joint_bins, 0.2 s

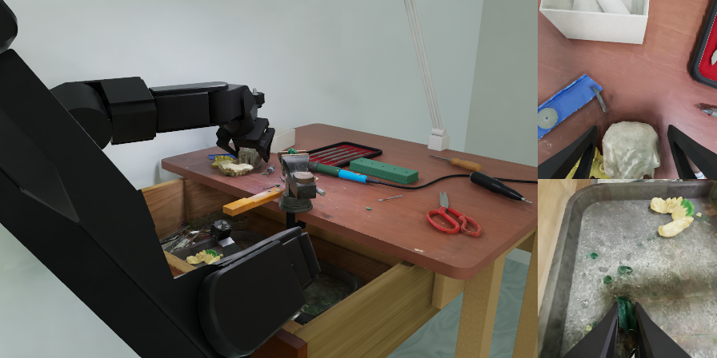R joints -29 18 34 -61 -4 68 15, 419 -55 -134, 2 74 -68, 100 -3 0, 17. L joints 57 3 -27 36 20 39 -59, 690 155 24, 50 20 -84, 35 -94 -1, 71. Camera -75 -667 352, 67 67 -33, 71 -71 0

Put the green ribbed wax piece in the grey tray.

128 128 128 128 128 128 128 0 128 128 128 128 128 128 128 185
